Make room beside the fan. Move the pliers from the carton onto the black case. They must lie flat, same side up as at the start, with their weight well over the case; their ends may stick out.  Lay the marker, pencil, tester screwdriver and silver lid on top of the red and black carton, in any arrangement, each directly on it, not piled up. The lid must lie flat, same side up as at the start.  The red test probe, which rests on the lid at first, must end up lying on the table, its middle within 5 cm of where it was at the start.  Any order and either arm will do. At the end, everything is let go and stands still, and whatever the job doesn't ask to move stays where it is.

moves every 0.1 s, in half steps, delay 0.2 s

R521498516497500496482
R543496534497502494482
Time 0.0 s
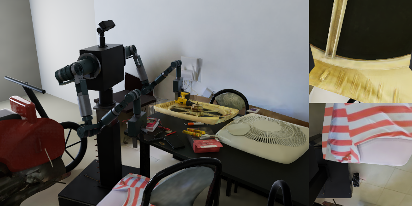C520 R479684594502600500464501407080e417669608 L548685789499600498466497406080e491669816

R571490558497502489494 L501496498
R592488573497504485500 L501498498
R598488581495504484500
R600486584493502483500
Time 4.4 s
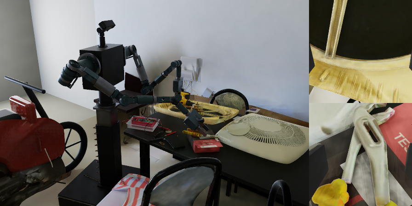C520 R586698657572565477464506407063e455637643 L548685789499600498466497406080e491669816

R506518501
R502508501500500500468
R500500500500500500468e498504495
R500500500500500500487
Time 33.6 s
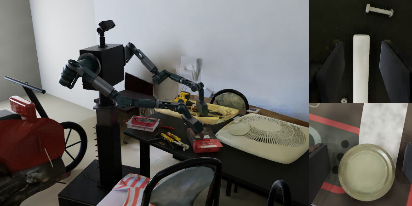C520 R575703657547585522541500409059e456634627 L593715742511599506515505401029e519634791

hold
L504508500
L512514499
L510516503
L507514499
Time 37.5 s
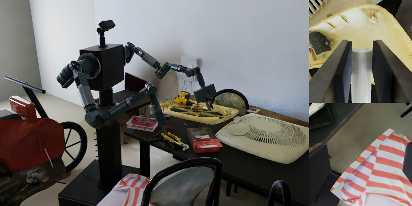C520 R517678621532595503510500401059e426648587 L599677703534592481412524459015e524618786

L445512424511568488490
L442520422508570484490
L442524422507568483490
L437532422505568482490
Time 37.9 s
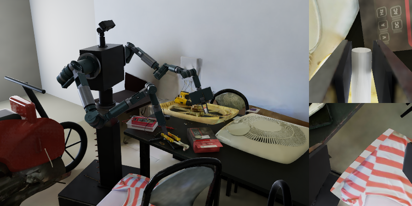C520 R517678621532595503510500401059e426648587 L589677687531591473407535511015e521619780

L437530417501568480490e473528474
L444540430499560484490e471532473
L447546434498554487490
L469560464497532492490
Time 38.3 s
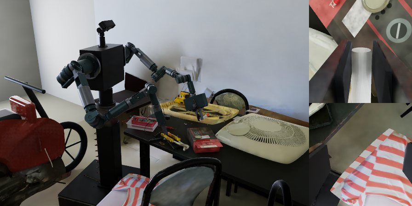C520 R517678621532595503510500401059e426648587 L576683670526588460430546555015e517623776

L489570490499512497490
L497568501
L501554503
L502536501
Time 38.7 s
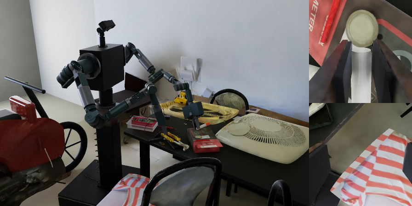C520 R517678621532595503510500401059e426648587 L572696664522586454446550567015e513627772

L502524501
L503510499
hold
hold
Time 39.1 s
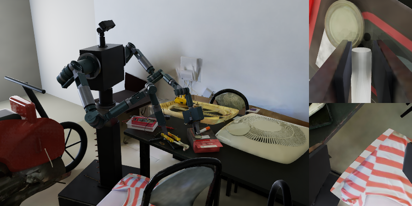C520 R517678621532595503510500401059e426648587 L572703664522586454446550568015e511628770

hold
hold
L498500499500500500514
L500500500500500500510
hold
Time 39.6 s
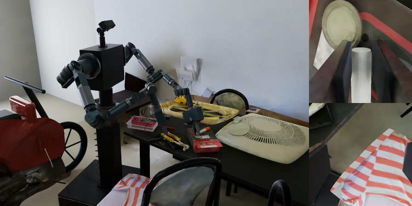C520 R517678621532595503510500401059e426648587 L572703664522586454446550568019e511628770

hold
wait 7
L494476515
L489452530
L493446557507496508500
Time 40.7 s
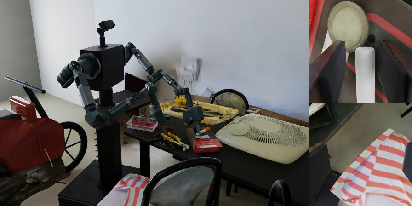C520 R517678621532595503510500401059e426648587 L571702664522586453446550567026e512628771

L496444577515492515500
L500434590516490517500
L502432600517488520500
L502442612517484520500e525494552
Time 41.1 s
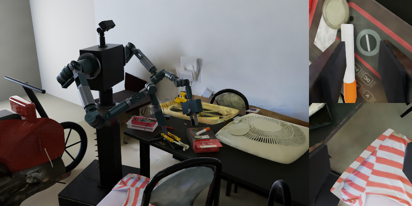C520 R517678621532595503510500401059e426648587 L568691677516591461440540569026e518630782

L499452613514484516500e521506559
L498474621510484516500
L500488624507484513500
L498504628507484513500
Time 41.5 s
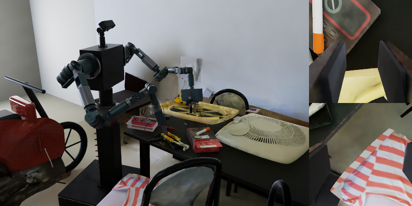C520 R517678621532595503510500401059e426648587 L568679701506596473428523565026e523628794

L497508627505484512500
L496512629503484511500
L497510625503484511500
L497512630505482512500
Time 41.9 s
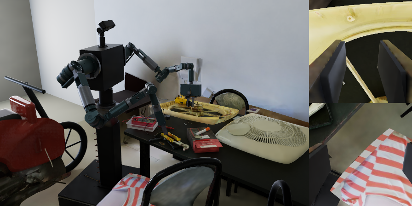C520 R517678621532595503510500401059e426648587 L567679728499597478419513557026e524634813

L497510625503482511500e476526584
L496512629503484511500e471526584
L494512628503484511500
L501520627502482513500
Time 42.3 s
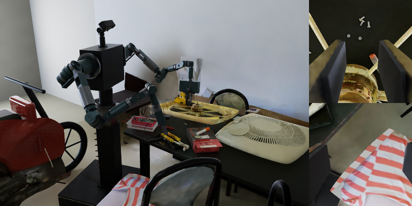C520 R517678621532595503510500401059e426648587 L566681755494598480412504547026e521639832

L506530623502482513500
L513542613502486513500
L518550600503488511500
L516552581502490510500
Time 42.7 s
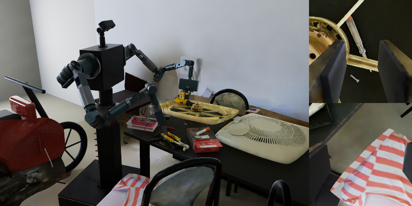C520 R517678621532595503510500401059e426648587 L566685781487597480407495536026e515641849

L514552564500492509500
L509550543502494505500
L504548527
L501536514e488516498
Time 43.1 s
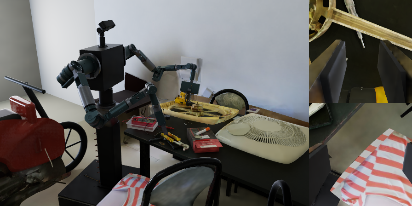C520 R517678621532595503510500401059e426648587 L569696797482596480405488530026e512641855

L498526508e491516495
L497512501
L500504500
hold
